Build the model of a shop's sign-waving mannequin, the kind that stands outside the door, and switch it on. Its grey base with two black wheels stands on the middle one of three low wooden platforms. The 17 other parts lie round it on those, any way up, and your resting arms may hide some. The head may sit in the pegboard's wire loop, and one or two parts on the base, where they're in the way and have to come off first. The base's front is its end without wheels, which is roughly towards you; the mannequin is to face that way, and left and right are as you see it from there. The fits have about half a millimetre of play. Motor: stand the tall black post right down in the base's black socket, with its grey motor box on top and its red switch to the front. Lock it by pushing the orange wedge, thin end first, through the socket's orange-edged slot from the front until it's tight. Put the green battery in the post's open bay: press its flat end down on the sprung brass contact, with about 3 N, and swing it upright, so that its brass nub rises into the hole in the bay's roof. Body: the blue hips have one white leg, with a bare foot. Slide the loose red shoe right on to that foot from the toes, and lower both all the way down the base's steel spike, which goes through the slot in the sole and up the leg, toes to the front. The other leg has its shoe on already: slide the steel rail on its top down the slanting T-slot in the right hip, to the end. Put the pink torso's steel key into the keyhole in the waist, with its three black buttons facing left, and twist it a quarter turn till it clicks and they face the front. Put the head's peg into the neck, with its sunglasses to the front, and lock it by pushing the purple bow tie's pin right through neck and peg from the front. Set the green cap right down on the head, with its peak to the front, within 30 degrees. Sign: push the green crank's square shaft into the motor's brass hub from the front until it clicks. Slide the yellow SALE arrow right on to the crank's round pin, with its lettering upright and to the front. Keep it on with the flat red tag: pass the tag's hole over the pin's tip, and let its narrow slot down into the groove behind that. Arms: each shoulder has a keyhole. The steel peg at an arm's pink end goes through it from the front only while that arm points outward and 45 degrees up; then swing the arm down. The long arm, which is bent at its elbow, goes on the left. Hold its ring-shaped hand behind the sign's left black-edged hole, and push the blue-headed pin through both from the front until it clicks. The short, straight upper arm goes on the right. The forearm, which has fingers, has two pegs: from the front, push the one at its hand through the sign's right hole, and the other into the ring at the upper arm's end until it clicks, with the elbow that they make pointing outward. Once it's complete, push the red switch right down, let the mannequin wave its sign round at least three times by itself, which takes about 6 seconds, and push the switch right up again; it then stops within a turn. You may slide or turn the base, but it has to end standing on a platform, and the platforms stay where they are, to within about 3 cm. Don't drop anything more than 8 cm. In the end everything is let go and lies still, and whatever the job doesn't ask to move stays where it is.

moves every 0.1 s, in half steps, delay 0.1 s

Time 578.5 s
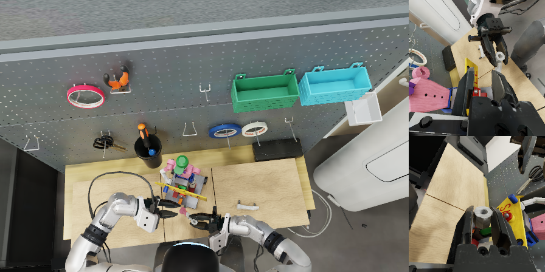C569 R487761277404526513492434575022e562734246 L481749282591540506478561424025e417730241

L503596492515448481500
L501582493513458486500
L497570490509466491500
L500540491505484497500
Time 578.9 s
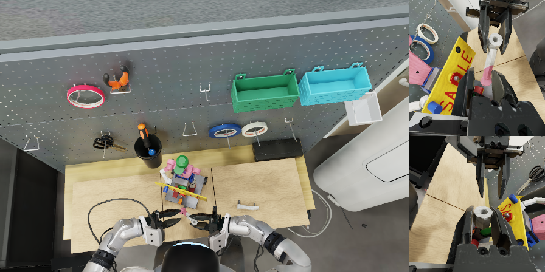C569 R487761277404526513492435575022e562734246 L481763281589529535507567426025e421738228

L502522490
L504506491
L504504491
L506504490
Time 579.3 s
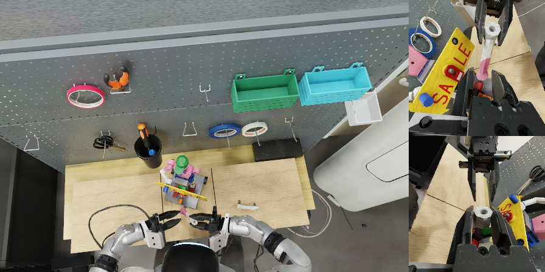C569 R487761277404526513492435575022e562734246 L481766281588528538509568427025e423740225

L506504490
L506504490
L506502490
L506502490
L504502491
L504502491
L504502491
L504502491
L504502491
L504502491
L503502494
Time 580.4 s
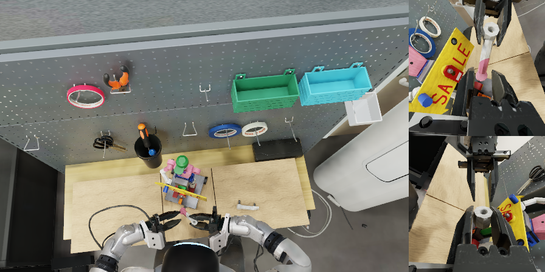C569 R487761277404526513492435575022e562734246 L481766281588529538509568427025e423740225

L503502496
hold
hold
L515506503
L527510509498502501500
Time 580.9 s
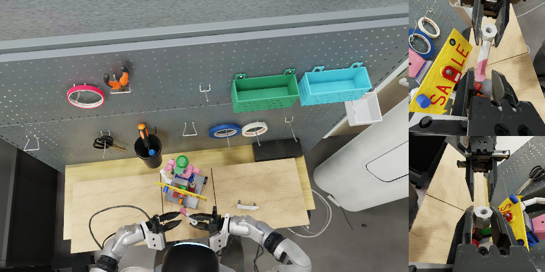C569 R487761277404526513492435575022e562734246 L482766280588528537509567427025e424741226

L529512512
L525514509496504505500
L522512507
L519510506
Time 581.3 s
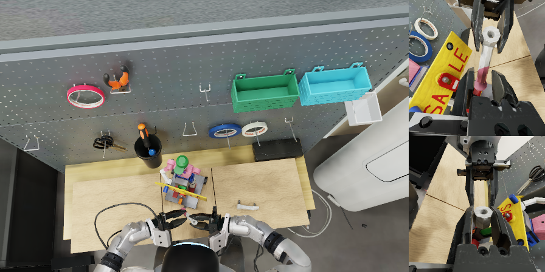C569 R487761277404526513492435575022e562734246 L486768283589529536507567426025e426743228

L513508504
L513508504
L513508504
L514508506496502502500
